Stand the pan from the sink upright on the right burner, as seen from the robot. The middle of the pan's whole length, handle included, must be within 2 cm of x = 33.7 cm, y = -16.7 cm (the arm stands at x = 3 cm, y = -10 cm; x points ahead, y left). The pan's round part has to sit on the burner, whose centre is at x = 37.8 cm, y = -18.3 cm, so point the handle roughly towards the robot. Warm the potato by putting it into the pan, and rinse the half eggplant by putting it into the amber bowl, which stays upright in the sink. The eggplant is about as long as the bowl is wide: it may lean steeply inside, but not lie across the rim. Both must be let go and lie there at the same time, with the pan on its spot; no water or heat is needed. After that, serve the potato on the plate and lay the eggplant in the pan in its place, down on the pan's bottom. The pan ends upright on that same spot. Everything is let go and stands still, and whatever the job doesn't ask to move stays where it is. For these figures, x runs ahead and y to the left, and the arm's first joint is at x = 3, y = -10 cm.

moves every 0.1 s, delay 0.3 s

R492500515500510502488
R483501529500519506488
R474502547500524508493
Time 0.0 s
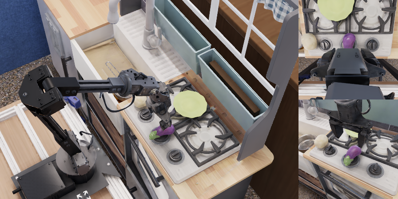C553 R502755424515598512449497586056

R470503555499529509500
R467505559499529510500
R467507558499529510500
R468511557498530510500
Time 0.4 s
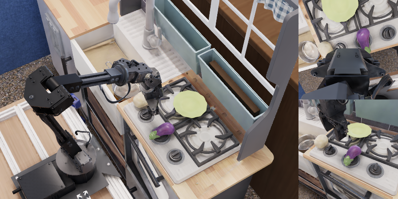C553 R493755441510599510491491599045

R468514557498531510500
R467518556499531510500
R468520555499531510500
R473524548499530510500
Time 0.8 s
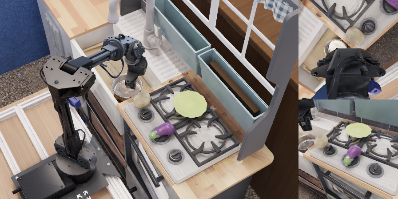C553 R482758464502600509541491591045

R477528541499528509500
R483535530499515505500
R486540524
R491534513
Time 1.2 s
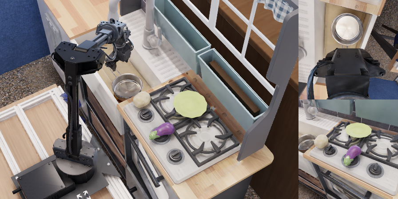C553 R470767483492599510579500561045

R495525506
R498512502
R499505501
hold
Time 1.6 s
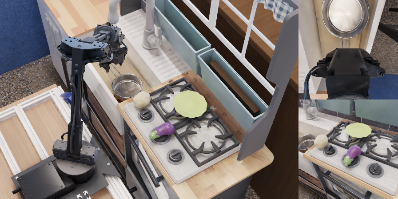C553 R467779489492599510581501559045

hold
hold
hold
hold
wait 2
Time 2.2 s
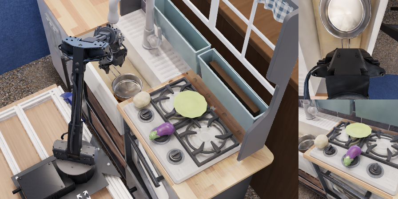C553 R466780490492599510581501559045

R505512500500501500500
R509523501500503500500
R508525499499503500500
R504520498
R504510499
R503504499
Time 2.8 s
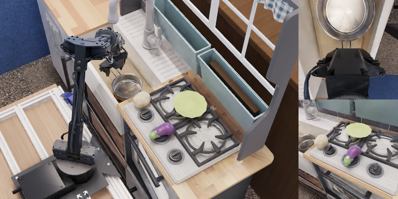C553 R466787490491599510582501558045

R503500499
R504499499
R503500499
R503500499
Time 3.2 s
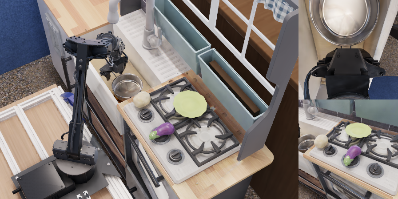C553 R467789490492599510582501557045

R503500499
R503500499
R504500499
R503500500
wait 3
R501500500500500500460
R500500500500500500460
R500500500500500500470
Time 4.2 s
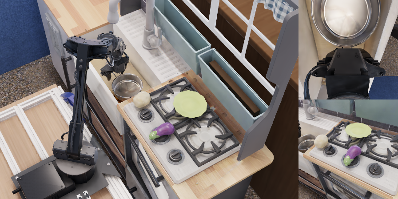C553 R467789490492599510582501557045

R500500500500500500482
R500500500500500500482
R500500500500500500482
R500494500
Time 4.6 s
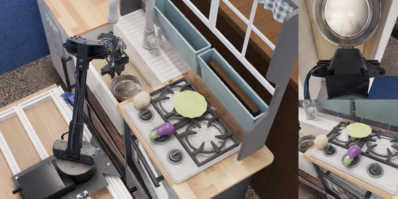C553 R467789490492599510582501557019

R500487499
R501474499
R501461499500499500490
R503446497501498500490
R505435497501497499490
R518442483502488499490
R529454470502478499490
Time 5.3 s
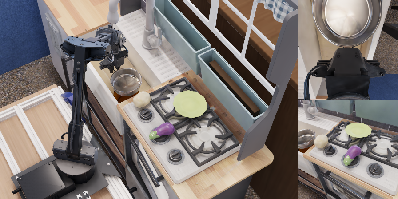C553 R467777489490599509581503558019

R541472456500476500490
R544485449500475500490
R543491446500474500490
R542492445499473501490
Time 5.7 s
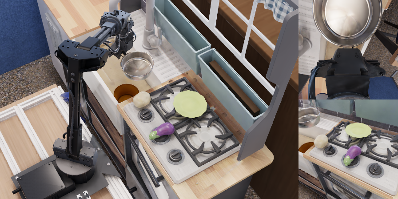C553 R478758481490599510561498579019

R540494444499474501490
R538496442500475500490
R534499439499476500490
R532501438499477500490
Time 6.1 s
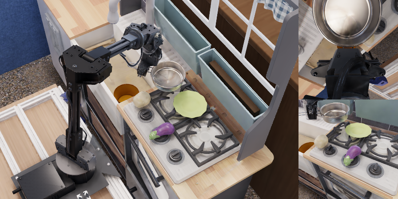C553 R495756461486599505522498597019

R530504437499475500490
R529504437499475500490
R523511448499482501490
R518518459499490501490
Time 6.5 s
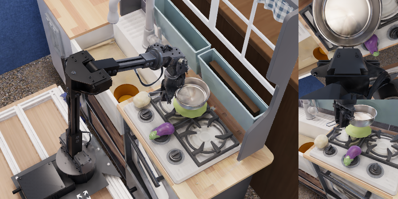C553 R508757437487599499482498598019

R509521475498495501490
R505519486
R501510494
R500503497
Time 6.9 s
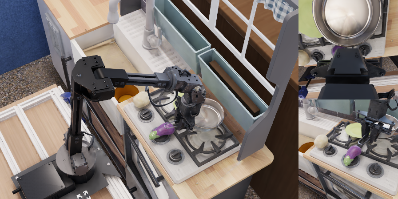C553 R516762421487599496464499593019

hold
hold
hold
hold
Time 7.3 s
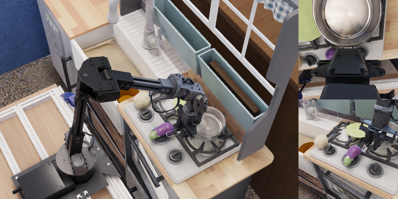C553 R516765420486599495464499593019

hold
hold
hold
R498505496
R495511493500501500490
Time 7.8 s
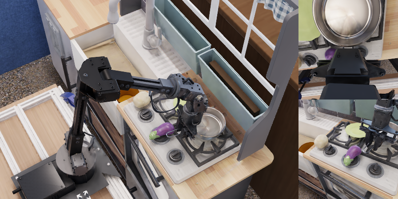C553 R516765419486599494463500593019

R495512494
R498510496
R499506498
R500503499
hold
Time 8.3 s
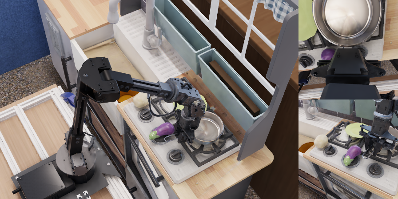C553 R515769418487599495464500593019

hold
hold
R500500499500501500535
R500500499500501500535
R500500500500500500527
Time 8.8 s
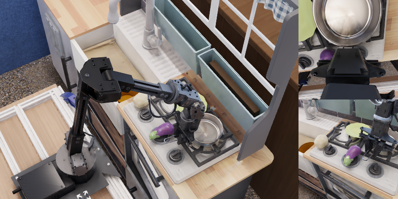C553 R515769417487599495464500593019

R500500500500500500507
hold
hold
R500494501
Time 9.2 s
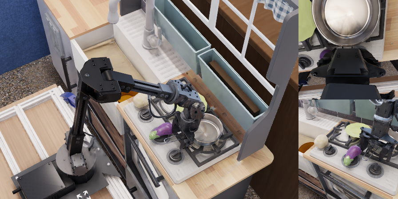C553 R515769417487599495464500593052

R500489501500499500500
R498482504500497499500
R496476507500496499500
R486475522499490496500
R476478537499484494500
R466486550499480493500
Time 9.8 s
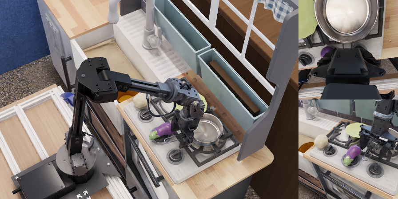C553 R514765417487599494464501593052

R461495552499480494500
R458500553499479494500
R460500554499478492500
R465506546499481493500
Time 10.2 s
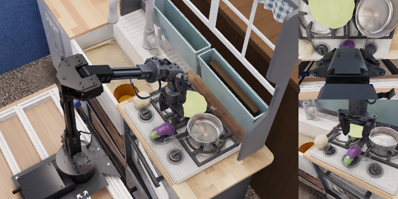C553 R504758434498600491442506581052

R471513537500484495500
R483517521499491498500
R492518509499495499500
R497511501
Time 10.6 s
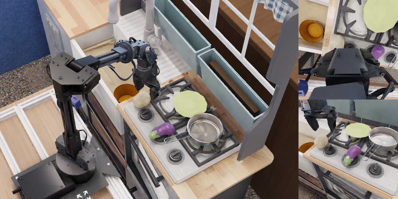C553 R491760452511599493425513565052

R497505500
R497501501
R497501501
R498501500
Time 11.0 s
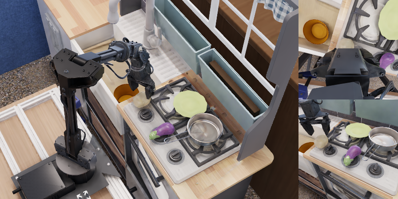C553 R489765454512599492423514562052

R498500501
R498500501
R498501501
R498501501
R498501501
R498500501
R498500501
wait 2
R497510499
R497521498
R497523497
R498519497
R499515499
R499513499
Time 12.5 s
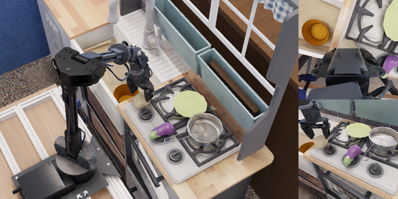C553 R488771453512599493423514562052

R499508499
R499503499
hold
hold
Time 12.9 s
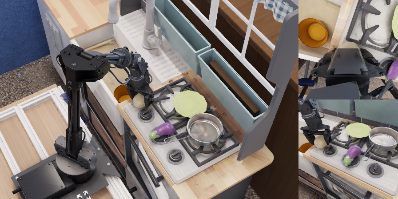C553 R488775453512599492422514562052

R500501500500500500494
R499501500500500500494
R499500499500500500488
R500500500500500500488
R500499500500500500488
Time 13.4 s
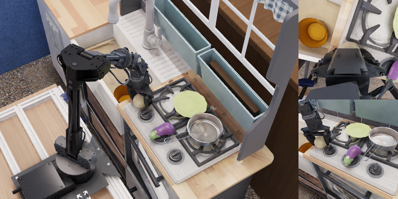C553 R488775453512599492423514562047

R500500500500500500488
R500500500500500500488
R500499500500500500488
R500499500500500500494
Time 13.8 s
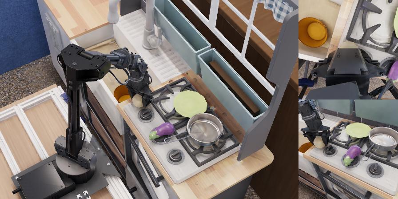C553 R488776453512599492422514562038

R500499501500500500494
R501491501500500500494
R501484500500501500504
R505468497
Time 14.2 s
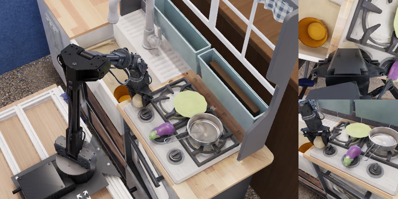C553 R488776453512599492422514562037

R509454496501501501500
R528457486504503502500
R545467473505505503500
R555483463504508503500
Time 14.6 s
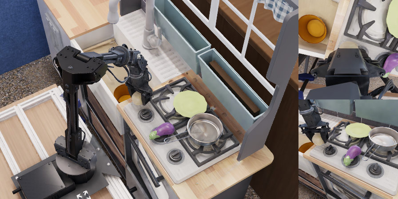C553 R488766452511599490422515561037

R557493461504508503500
R558497459504508504500
R557500458503508505500
R551503463503507504500
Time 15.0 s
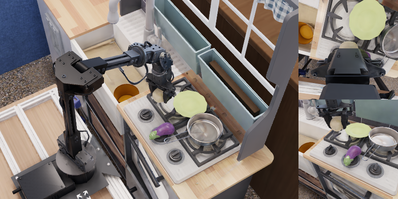C553 R508757441509600496424509564037

R544505468503506504500
R526510480502504503500
R513514489501503501500
R504509496
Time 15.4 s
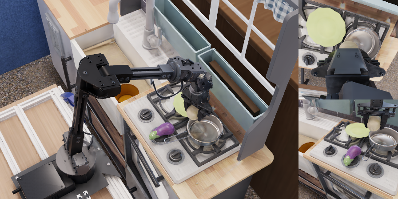C553 R529758428503600498428503570037

R502502499
hold
hold
R499509499
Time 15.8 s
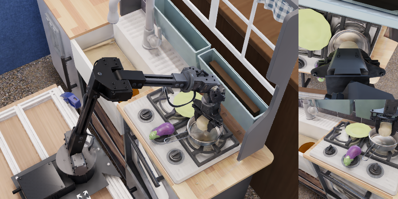C553 R532762425501600498430502572037

R498520498
R498521498
R497519498
R499509498
R500503499
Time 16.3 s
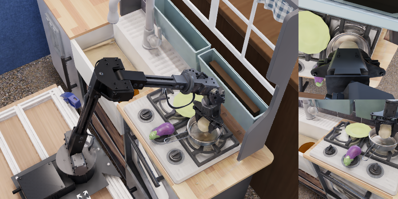C553 R532767425503600499430503571037

R500500499
hold
R500500499501501501514
R500499499501501501514
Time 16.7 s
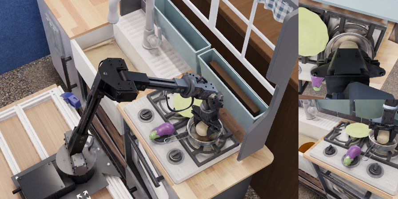C553 R532769425502600499430503571037

R500500498501501500509
hold
hold
hold
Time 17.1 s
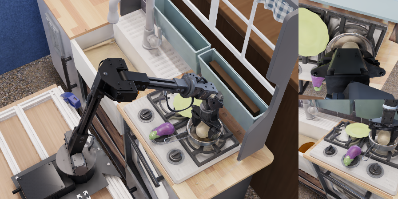C553 R532769425502600499430502571050

R501499498
hold
hold
hold
hold
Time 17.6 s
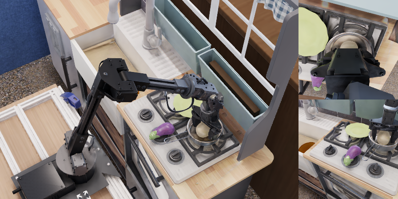C553 R532769425502600500430502572050

R500494501
R500490501
R498483502500501499500
R495478503500502499500
R479476504502507496500
R462478504503511493500
R447486504504513491500
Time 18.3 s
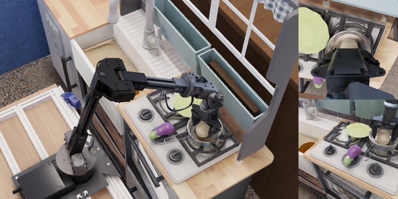C553 R531765424503600500430502572050

R442494504505513490500
R447502502504511492500
R456507502503508492500
R474511502501504495500
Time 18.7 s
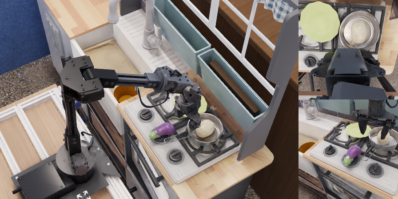C553 R514759425514599505448503586050

R488513502
R497509501
R498504500
hold
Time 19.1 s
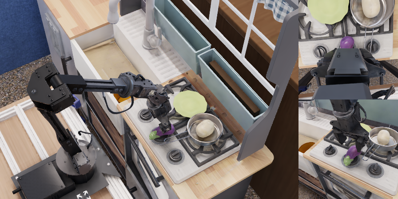C553 R503762425523597507457503590050

hold
R497511501
R496522501
R495524500
R496519500
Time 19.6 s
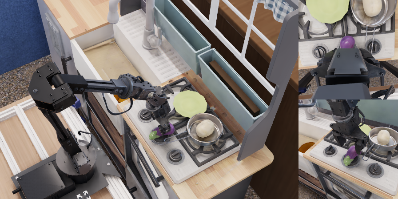C553 R503764426524597508457504590050

R498515501
R498513500
R498508500
R498503500
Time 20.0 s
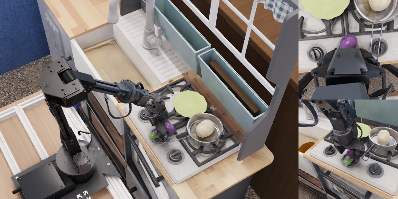C553 R502772426523597507456504590050

hold
hold
R499501501500499500494
R499501501500499500494
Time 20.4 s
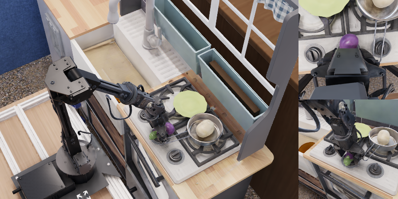C553 R502774425522597507456504590050

R499501501500499500488
R500500500500499500488
R499500500500499500488
R499501500500500500488
R499500500500500500488
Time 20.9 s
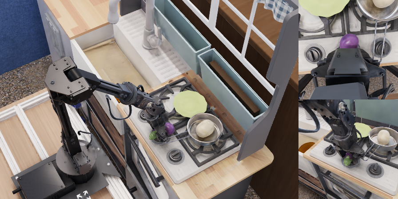C553 R502774425523597507456504590035

R499500500500500500494
R499500500500500500494
R500495501499499501494
R499490501499499501504
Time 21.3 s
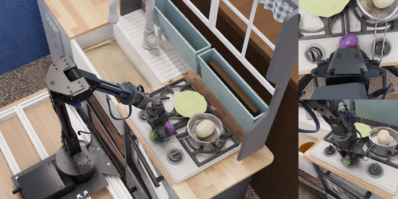C553 R502774426523597507456504590033

R499480503499499501500
R498474505499498501500
R493471519496492503500
R486472531492486507500
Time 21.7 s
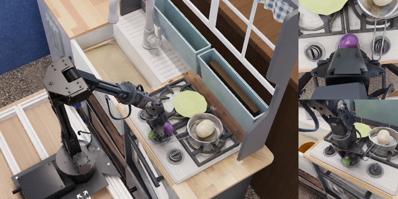C553 R500771425520598505456505590033

R477483546489480510500
R471493554486478512500
R467500558484476513500
R467500559485477513500
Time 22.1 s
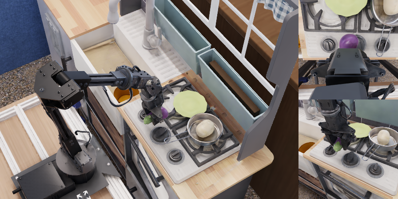C553 R495761435511599498441508580033

R468504556484476514500
R469507554483475515500
R474526542486480513500
R480543532489484510500
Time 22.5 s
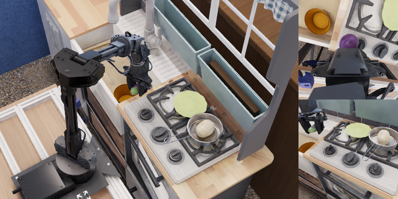C553 R483761457498597476418511555033

R488549516491489508500
R493547508494493506500
R496534502496495504500
R498523502498497502500
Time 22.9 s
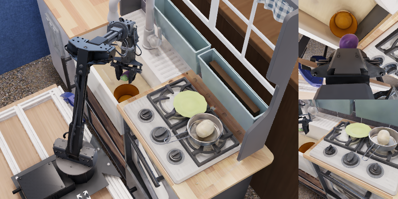C553 R475775469492590458406506532033

R498511502
R498503503
R499500502
hold
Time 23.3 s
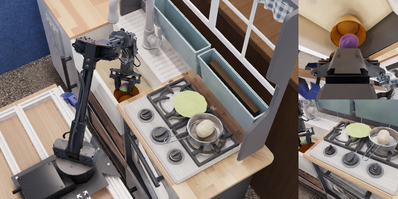C553 R474785469490588454404504529033

R499500502
R499500502
R499499502
R498499501
R499499502
hold
R499500502
R499500502
R498499501
R499513501504499499500
R501526500507499498500
R500526499504499499500
R499522497
R500516499
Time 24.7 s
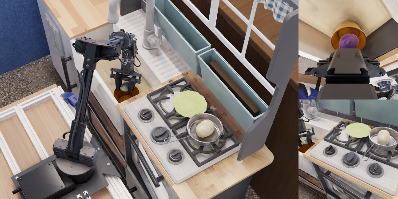C553 R475789472493592461404504528033

R499514499
R500508500
R500503500
hold
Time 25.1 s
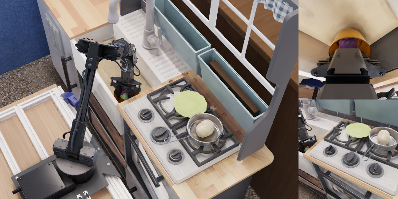C553 R474797470492592461404504528033

hold
R500500501500500500514
R500500500500499500507
hold
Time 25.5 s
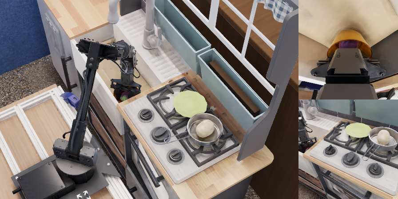C553 R474798470492592460404504528033

hold
hold
hold
R500494501
